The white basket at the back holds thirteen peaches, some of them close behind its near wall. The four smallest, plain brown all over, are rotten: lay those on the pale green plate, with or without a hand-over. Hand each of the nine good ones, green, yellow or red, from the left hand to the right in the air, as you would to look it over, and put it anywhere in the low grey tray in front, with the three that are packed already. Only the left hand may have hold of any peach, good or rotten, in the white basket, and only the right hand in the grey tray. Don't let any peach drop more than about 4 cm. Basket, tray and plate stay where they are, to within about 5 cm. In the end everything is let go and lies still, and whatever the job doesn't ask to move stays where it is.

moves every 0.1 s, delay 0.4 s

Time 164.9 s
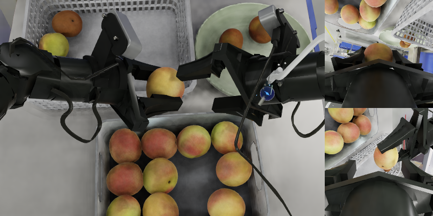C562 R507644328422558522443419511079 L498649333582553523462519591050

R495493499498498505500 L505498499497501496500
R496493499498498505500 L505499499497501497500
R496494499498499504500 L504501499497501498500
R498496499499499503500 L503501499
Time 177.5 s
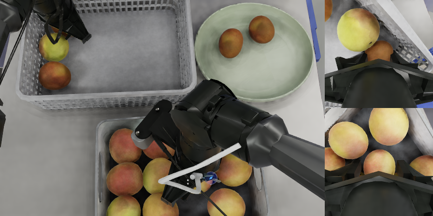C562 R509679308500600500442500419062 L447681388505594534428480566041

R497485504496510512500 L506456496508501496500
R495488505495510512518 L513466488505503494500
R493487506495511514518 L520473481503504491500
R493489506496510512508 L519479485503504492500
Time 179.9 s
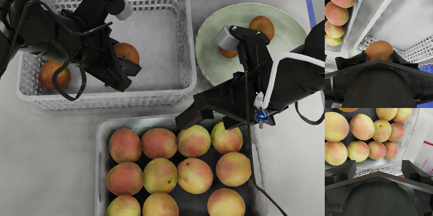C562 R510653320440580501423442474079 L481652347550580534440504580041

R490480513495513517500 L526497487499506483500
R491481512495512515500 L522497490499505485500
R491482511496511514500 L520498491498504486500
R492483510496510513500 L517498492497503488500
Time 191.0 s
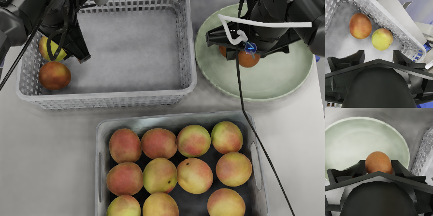C562 R529667360491597524401493488041 L449666369488594532438468572059

R499512499 L496515502497499500500
R499510499 L497511501
R499510499 L498510501
R500511499 L498510501
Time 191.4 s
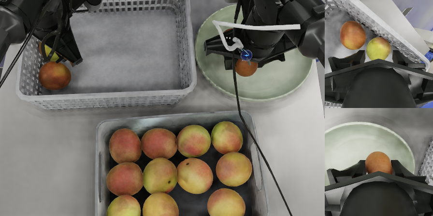C562 R529675359493598519401495488041 L444674371485595527438470573057

R500513498 L497512501
R500512498 L497511500
R500511498498500499520 L497510499498499499495
R500509498498500499520 L497510498498499499495
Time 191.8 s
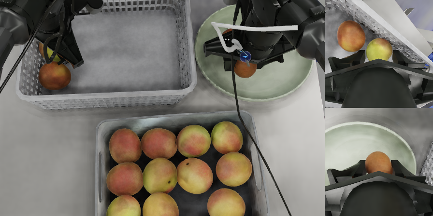C562 R529676360493598519401495488041 L444676372485595526438471573057

R500508497498500499511 L497509498498499500491
R500508497 L498509497498499500491
R500508497497500499500 L498509497497499499491
R500508497 L498509497497499500491
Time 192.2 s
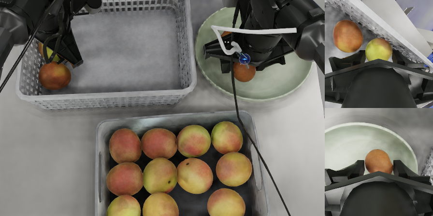C562 R529678360493598519401495488055 L443678373485595527438470572055

R500506497 L498509497498499500495
R500504497 L499508497498499499495
R500502497 L499507497498499500495
R500501498 L499507497498500500506
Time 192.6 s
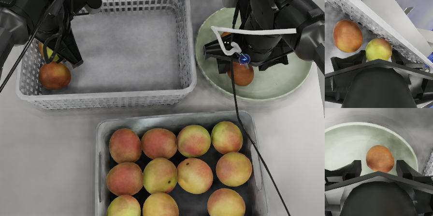C562 R529678360493598519401495488060 L443678373485595527438470572051

R500501498 L499507497
L499507497
L499507497
L499507497
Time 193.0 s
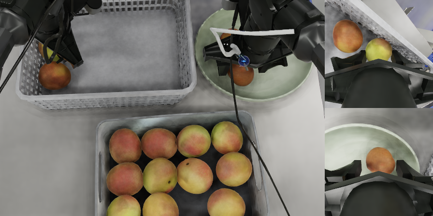C562 R530679360493598518401495488060 L443678373485595527438470572051

L499507497
R500490499501500501500 L501498497
R500481498 L502488497500500499500
R497465493504501505500 L509470495504501497500
R494450488506501510500 L514451493508502495500
R489455484505502514500 L523450484508503492500
R486467481501503516500 L532456477506504489500
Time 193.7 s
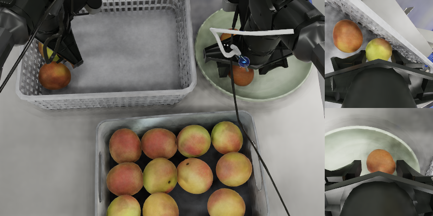C562 R530680359494598516401496488060 L443678373485595527438470572051

R485479481498503517500 L538467473503505488500
R488488488499502513500 L530479482503504490500
R488488489499502513519 L530481482503504489500
R486486489500502514519 L533480479503504488500
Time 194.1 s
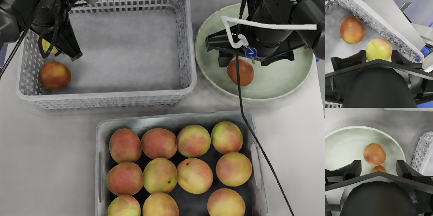C562 R528666355485597521401487490060 L446667371490594532437469572051

R484483487500503517509 L539478476502504486500
R486486491501503514500 L533480482502504488500
R486486492500503515500 L534480481502504488500
R485486491500503516500 L535480479502504487500
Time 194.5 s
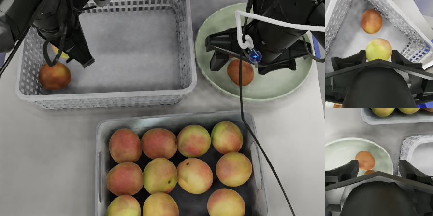C562 R525662349474595518403475493074 L455662364501594533437475573051

R483484489499504518500 L540479475502505485500
R485487493500503514500 L534482481502504487500
R485487493500503515500 L535482481502504487500
R485486492499504517500 L537481479502504485500
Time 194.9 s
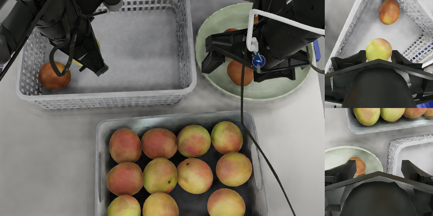C562 R521658344462591517407463495079 L463658357512594533437481575051

R483485490499504519500 L542480475502505483500
R486487495499504515500 L534483482502504486500
R484485493499504518500 L535483481502505483500
R482483489498505522500 L538484479501506480500
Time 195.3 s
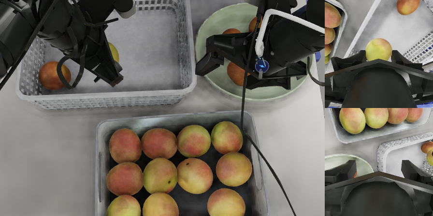C562 R518654340451586516413451498079 L472654350523592533438488578051

R484485491498505520500 L534486483501505482500
R482482491498505522500 L534486484501505479500
R482481490497505523500 L533487485501505477500
R484484493497505520500 L528488489501504480500
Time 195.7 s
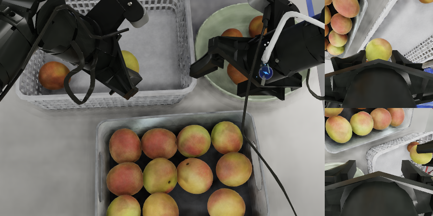C562 R514650335440578516421439501079 L481651343536588532441495581051

R486486496497505517500 L524489492501504479500
R489488498497504515500 L522489494501503479500
R490490498497504514500 L520489494501503479500
R492492501498503511500 L519489496500503480500
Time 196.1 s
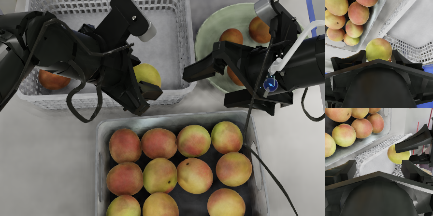C562 R510646330427566516434425505079 L489650337553580528447505585051

R494494503498503508500 L517490497499503481500
R495495504498502507500 L516490497499502481500
R496496504498502506500 L515491497498502482500
R495496503497502506500 L514493497497502482500
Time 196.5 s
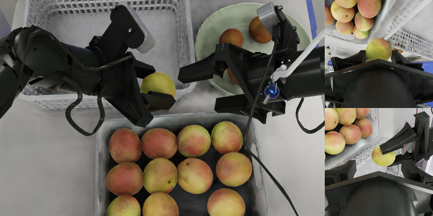C562 R508643327421558517442419507079 L494650333567569526454512588051

R495496503497502506500 L514493497497503482500
R496497503497502505500 L513493497496502485500
R497499502498501504500 L511492497496502488500
R498501501 L510490496496502490500
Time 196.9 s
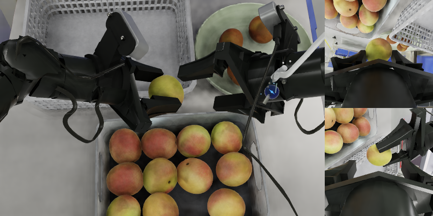C562 R508643328420557519443418507079 L497650332577559525459516590051

R499503501 L510490495495502491500
R500502500 L510490495495502492500
L510490495495502492500
L509491495495501493500
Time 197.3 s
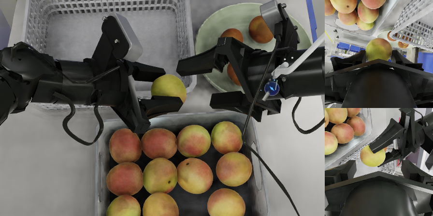C562 R507641329418554520447416510079 L498650333581553525460517590051

L507491497497501494500
L504493499498500496500
L503495500
L501497500
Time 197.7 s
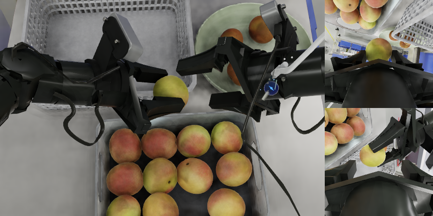C562 R507642329418553520448415510079 L499650332583551523462520590051

hold
hold
hold
R495506501
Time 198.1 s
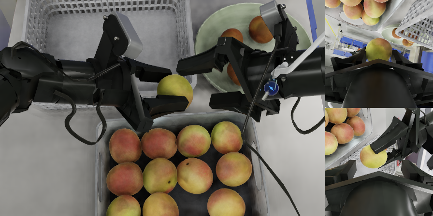C562 R507642329418553520448415510079 L500648332585548522463524590051

R492511502
R487515503
R486515505
R486512505
R488510505
R492507504
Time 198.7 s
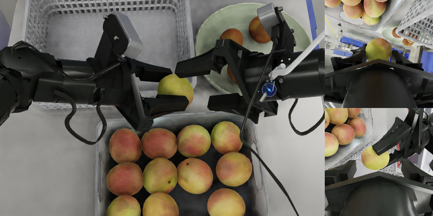C562 R506644329417553518448415511079 L500648332585548522463524590051

R493505503501501499495
R492503502501500499495
R491503502
R491502503
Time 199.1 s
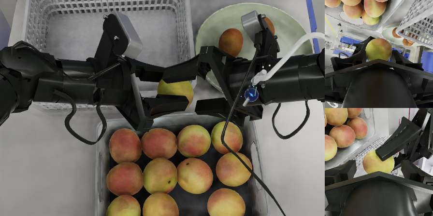C562 R501649330417553518448415511079 L500648332585548522463524590051

R493499504502501500495
R494497504502501500495
R496496503502500500491
R496495502502500500491
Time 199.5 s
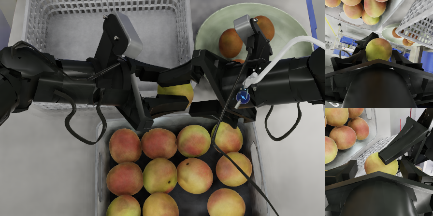C562 R500651330418554517447416512075 L500648332585548522463524590051

R497495502502500500491
R498496502502500500491
R499497501502500500491
R500498501502500499491
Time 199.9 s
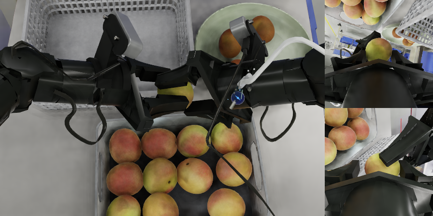C562 R498652330418554518447416512065 L500648332585548522463524590051

R500499501502500499491
R500498501502500499491
R500498501502500499491
R500499501501500500491
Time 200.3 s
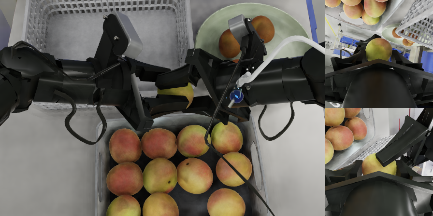C562 R498651331417553518448415512054 L500648332585548522463524590051

R500499500501500500495
R500499500501500500495
R500499500501500500495 L500500500500500500525
R500499500501500500506 L500500500500500500525
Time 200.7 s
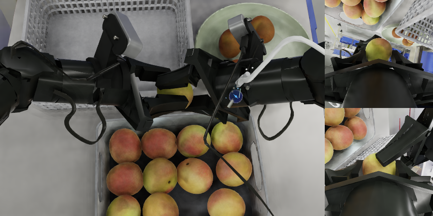C562 R498651331418554518448416512051 L500648332585548522463524590051

R506497494502498498500 L491495498500500500513
R511494489502497496500 L482492495
R511497483505494493500 L470490495501500502500
R508500480505493491500 L461493495500501504500
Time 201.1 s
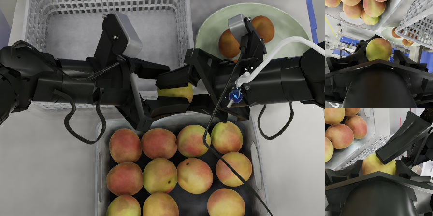C562 R498651331418554519447416511051 L500648332585548523463524590068

R505504478505492491500 L459497495499501505500
R502507478505491490500 L460507504499501509495
R502508478506492490500 L462514513500501513495
R502508479507492489500 L463518520501501515500
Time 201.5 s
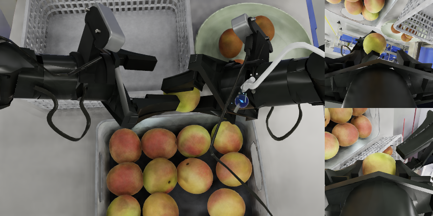C562 R500650330420557520443418505051 L496643332585546524463523590075

R502506487505495493500 L475517516500501511500
R502506489505496492500 L474520517499500511500
R503507490506496491500 L470522521500500513500
R504509487507495489500 L465523525501500515500
